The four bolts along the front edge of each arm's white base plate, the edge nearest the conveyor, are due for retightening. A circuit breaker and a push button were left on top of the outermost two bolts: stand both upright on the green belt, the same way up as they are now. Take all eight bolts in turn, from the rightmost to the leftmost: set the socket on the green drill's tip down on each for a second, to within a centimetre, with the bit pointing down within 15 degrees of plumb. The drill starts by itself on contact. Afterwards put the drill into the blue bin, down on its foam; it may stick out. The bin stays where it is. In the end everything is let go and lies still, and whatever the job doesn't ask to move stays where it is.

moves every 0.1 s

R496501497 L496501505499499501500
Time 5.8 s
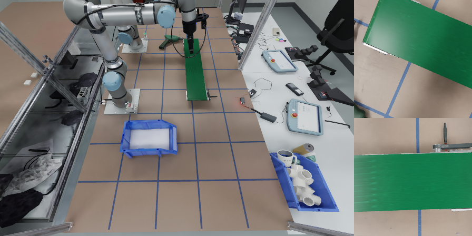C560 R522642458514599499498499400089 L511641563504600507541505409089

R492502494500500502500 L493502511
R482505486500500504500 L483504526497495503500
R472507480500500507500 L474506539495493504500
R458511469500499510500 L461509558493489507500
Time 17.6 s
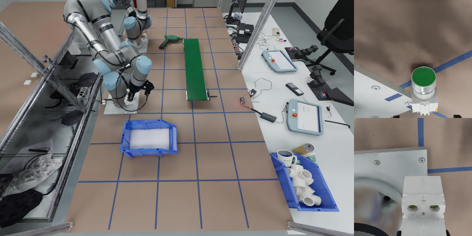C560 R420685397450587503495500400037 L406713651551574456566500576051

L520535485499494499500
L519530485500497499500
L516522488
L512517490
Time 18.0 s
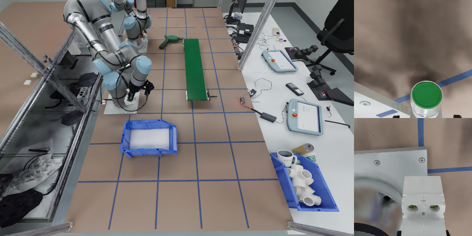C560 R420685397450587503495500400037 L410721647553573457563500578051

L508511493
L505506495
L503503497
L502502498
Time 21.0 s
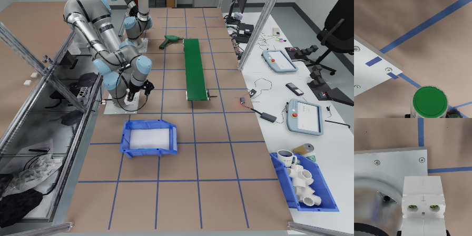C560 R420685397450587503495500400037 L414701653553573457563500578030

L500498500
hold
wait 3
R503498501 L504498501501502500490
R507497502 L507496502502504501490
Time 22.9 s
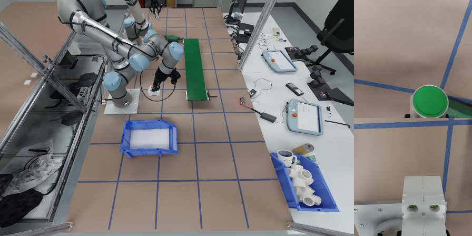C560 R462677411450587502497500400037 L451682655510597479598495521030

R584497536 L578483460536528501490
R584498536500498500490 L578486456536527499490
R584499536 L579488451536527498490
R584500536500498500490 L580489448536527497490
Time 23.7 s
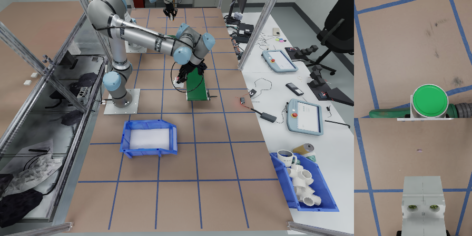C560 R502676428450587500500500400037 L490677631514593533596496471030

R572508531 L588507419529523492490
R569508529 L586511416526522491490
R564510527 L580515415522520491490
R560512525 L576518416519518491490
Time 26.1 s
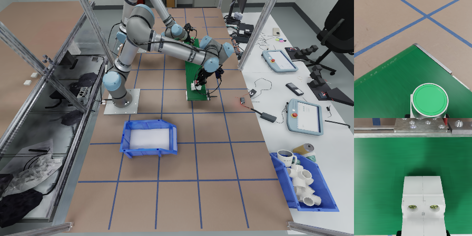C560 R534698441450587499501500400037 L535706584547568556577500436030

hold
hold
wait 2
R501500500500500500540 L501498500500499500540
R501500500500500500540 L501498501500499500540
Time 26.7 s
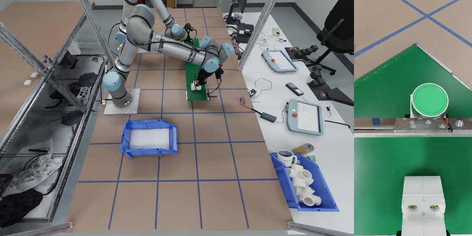C560 R534699441450587499501500400037 L535706584547569556577500436030

R501500500500500500540 L501498500500500500540
R501499500500500500540 L501499500500500500540
R502496500500500500540 L499497498500500500533
R503493500500500500529 L496495495500500500517
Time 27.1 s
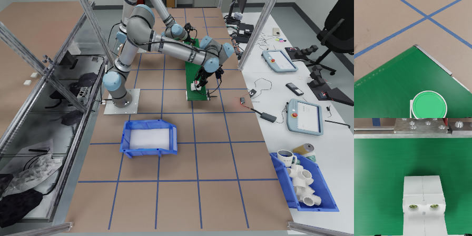C560 R534698441450587499501500400076 L535705584546568556577500436070

R508484500500500500514 L491488489
R513477501500500500512 L487482484
R519465501500500500505 L479472476
R524455502 L472464471
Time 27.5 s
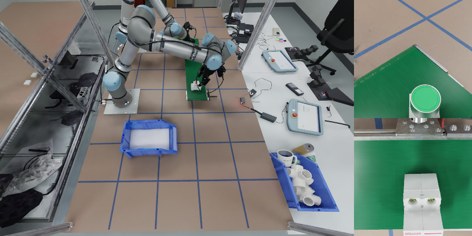C560 R537693441450587499501500400089 L533701580547568556577500437072

R521440506500501498500 L455463479496498503500
R516428511500502495500 L439463488493497506500
R499418519499505491500 L424477513487494510500
R484410527498507487500 L414490534483493514500
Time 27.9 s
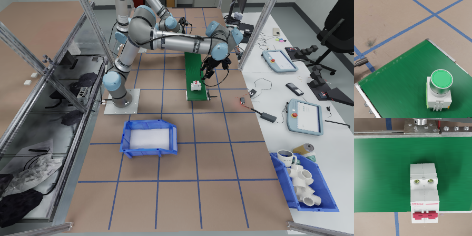C560 R541678443453588500500500400089 L520692577542573553579499438072

R470404533498509483500 L408502551479491516500
R461403537498510481500 L405509561477490517500
R455404539498510480500 L404516564477490517500
R453404540498510479500 L403521564477490517500
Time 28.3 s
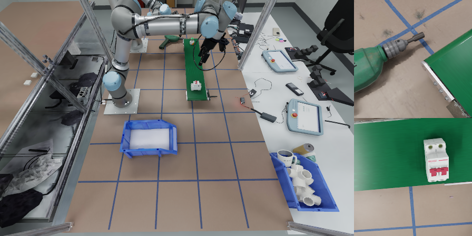C560 R533654451467594501492498400089 L498693592527587542583500445072

R451404540498510479500 L408530556481492514500
R450404540498510479500 L413539547485493511500
R452409538498510480500 L426544533490496507500
R455414536498510481500 L438546523494497504500
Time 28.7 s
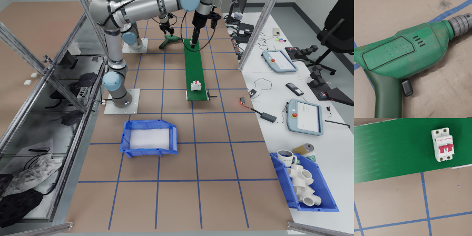C560 R522631461484599501483498401089 L477701604516594531587502450072

R461425531498509483500 L455539514496499502500
R466435527498507486500 L467532509
R474449520499506489500 L479521505
R480462515499504492500 L487513503
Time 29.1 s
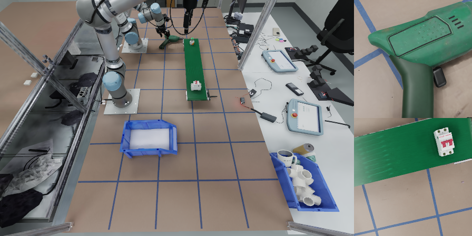C560 R514616468496600500477499403089 L468708607515595529587502450072

R487475509499503495500 L493508501
R492485506499502497500 L497505500
R495491503 L498503500
R497495501 L499502500
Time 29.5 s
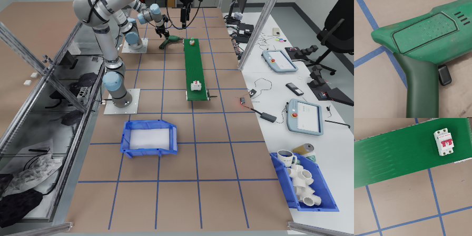C560 R512611469499600500475500403089 L467710607515595529587502450072

R498497500
R498498500
hold
hold
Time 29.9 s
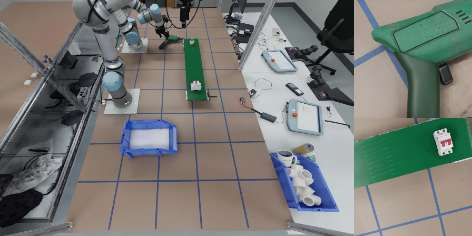C560 R511611469499600500475499403089 L467710607514595529587502450072

hold
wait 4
L501506502
L501513503
L502523505
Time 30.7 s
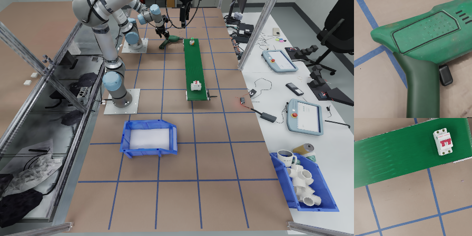C560 R511611469499600499475499403089 L467711608515595529587502450072

L501531505
L501534505
L501535504
L501531503
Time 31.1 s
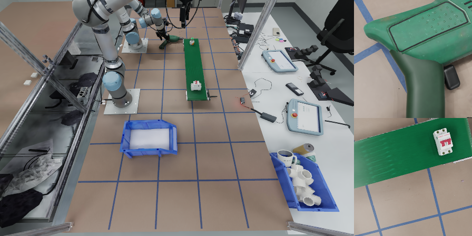C560 R511611469499600499475499403089 L467719609514595529587502450072

L500527503
L500521502
L500516501
L500511501
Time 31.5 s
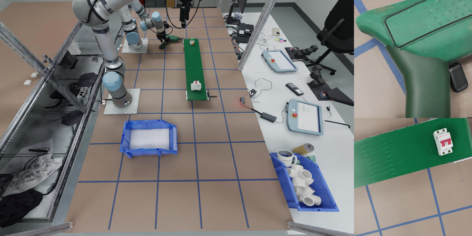C560 R511611469499600499475499403089 L468724609514595529587502450072

L500507500
L499504500
hold
hold
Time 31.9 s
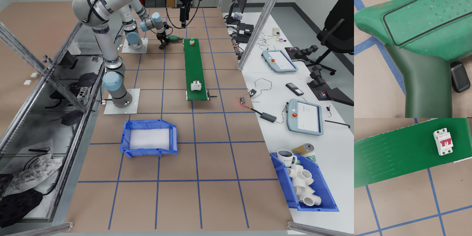C560 R511611469499600500475499403089 L467726609514595529587502450072

hold
hold
L500500501500500500460
L501500501500500500460
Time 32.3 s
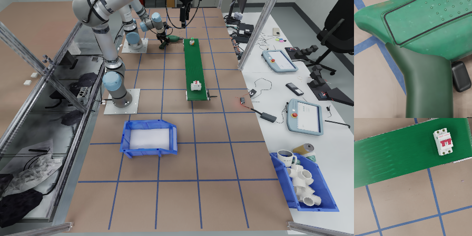C560 R511611469499600500475499403089 L467726609514595529587502450072

L501499501500500500460
hold
L501499500500500500460
L500499500501500500460
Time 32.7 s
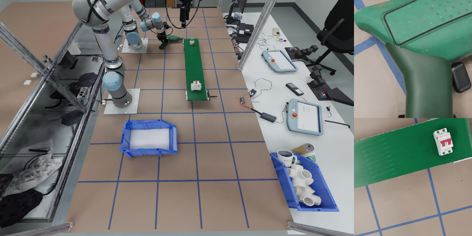C560 R511611469499600500475499403089 L467726609514595528587502450042

L500499500501500500460
L500499500501500500460
L501498501
L501497501
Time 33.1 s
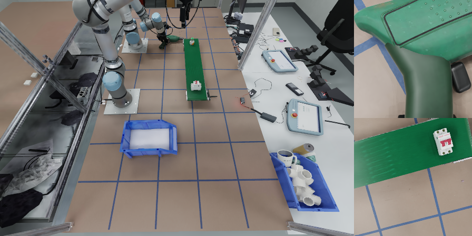C560 R511611469499600500475499403089 L467726609514595529587502450042

L501493501
L501490502
L502486502
L502482503
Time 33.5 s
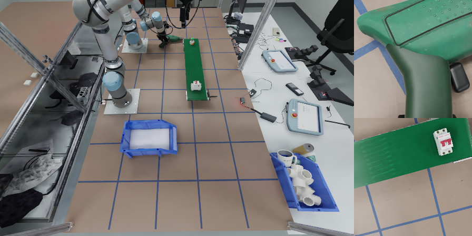C560 R511611469499600500475499403089 L468723610514595529587502450042

L503478505
L504475507
L506471510
L508468513
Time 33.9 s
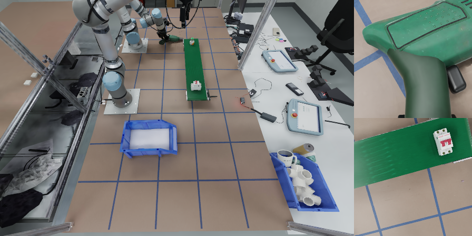C560 R511611469499600500475499403089 L468718611514595529587502450042

L511464515
L513461516
L515457516
L518453516
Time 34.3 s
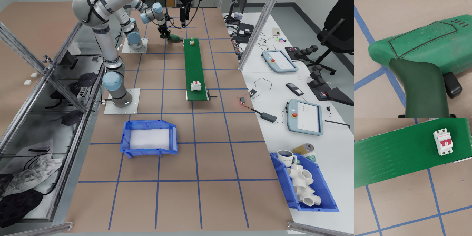C560 R511611469499600500475499403089 L471709615514595529587503450042

L520449517
L521445517
L519451515
L516458513
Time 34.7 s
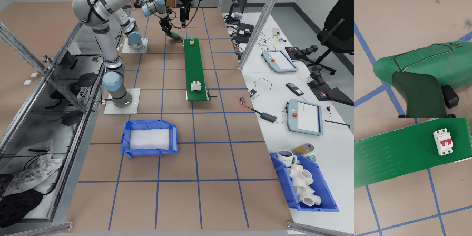C560 R511611469499600500475499403089 L476697619514595529587503450041

L512471509
L508481506
L505489503
L503494502
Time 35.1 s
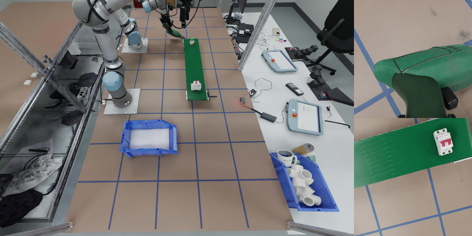C560 R511611469499600500475499403089 L478691620514595529587503450041

L502497501
L502498501
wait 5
L500498499499498500490
L500496498498497500490
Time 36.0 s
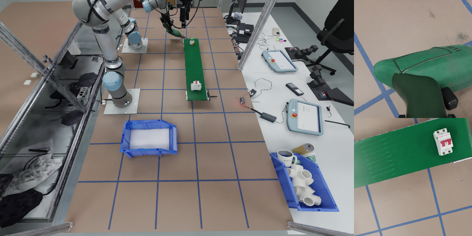C560 R511611469499600500475499403089 L479690621514595529587502451041

L501490495496493500490
L502484493495490499490
L505476489492485499490
L506469486490481498490
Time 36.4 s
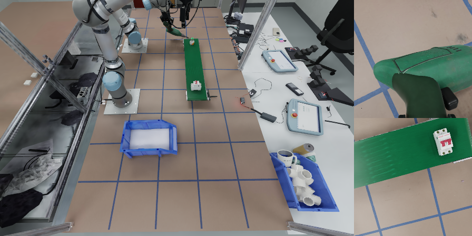C560 R511611469499600500475499403089 L479687619513596526591499458041

L508460481488475498490
L509453477485470498490
L509449468483466500490
L509448459482464501490
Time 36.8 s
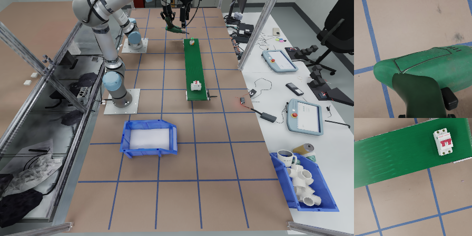C560 R511611469499600500475499403089 L482676614510598517598494480041

L507452445480463504490
L505456434479463507490
L502463420479463511490
L499468410478464514490
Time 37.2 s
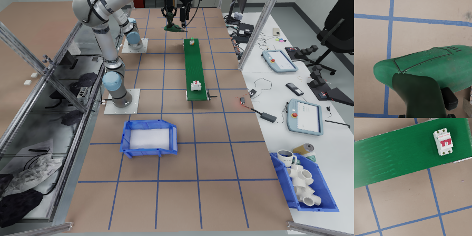C560 R511611469499600500475499403089 L484665599502600502599497512041

L497474399477465516490
L495478392477466518490
L494481387476467519490
L493482384476468520490
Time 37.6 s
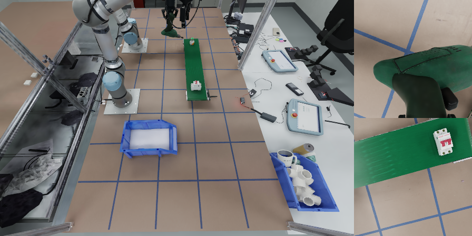C560 R511611469499600500475499403089 L483660574491598481591515539041

L491484382476470521490
L489485381476471521490
L486488380476473522490
L484490380477475522490
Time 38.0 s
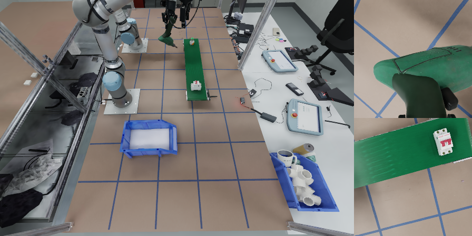C560 R511611469499600500475499403089 L482656546483590459575539554041

L480493380477478522490
L478495381477481522490
L473500382478485522490
L469502382478488522490
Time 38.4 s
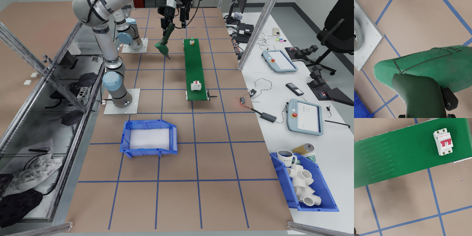C560 R511611469499600500475499403089 L477655517478576440557561556041

L465505384479491522490
L462508385479494522490
L461509390480496521490
L461510395480498520490
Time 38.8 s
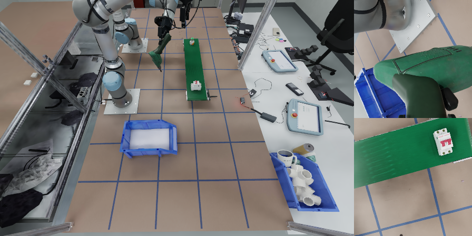C560 R511611469499600500475499403089 L470656490470560426542578547041

L463509405482499518490
L466509415484499516490
L471507429487500514490
L475506441489500512490
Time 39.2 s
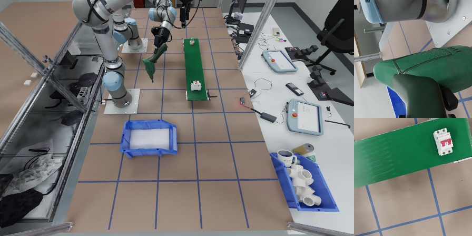C560 R511611469499600500475499403089 L463658468465545418530588536041

L480505456492500509490
L484504468494500507490
L489503480496500505490
L492502488497500503490
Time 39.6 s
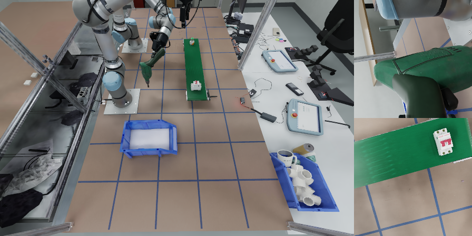C560 R511611469499600500475499403089 L459659460462538416525592530041

L495502493
L496501497
L497501498
L497501499
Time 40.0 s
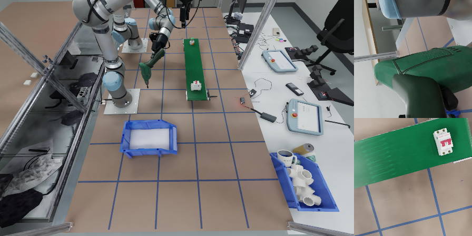C560 R511611469499600500475499403089 L458659459462537415525592529041

L497501499
L498501500
hold
hold
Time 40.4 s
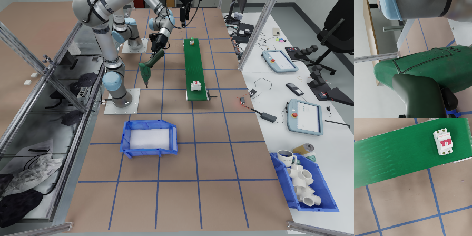C560 R511611469499600500475499403089 L458659458462537415524593529041

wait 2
L499500494
L497501487
L491502469
L487504453
L480506431
